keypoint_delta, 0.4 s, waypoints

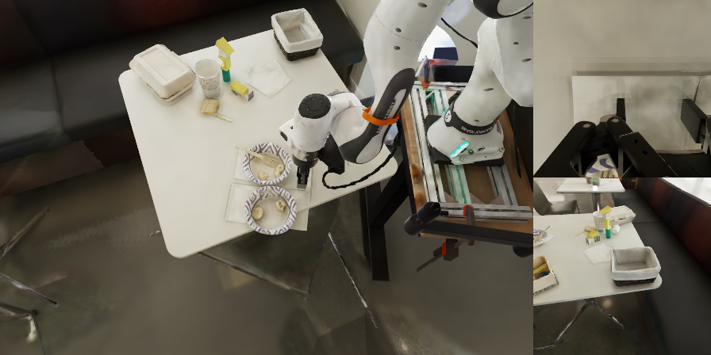R 112 956 500, 0 100 0, -13 0 -99, 56. Camera 975, 0 89 46, 100 0 0

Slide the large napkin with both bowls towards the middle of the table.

R498514500499500495500500504
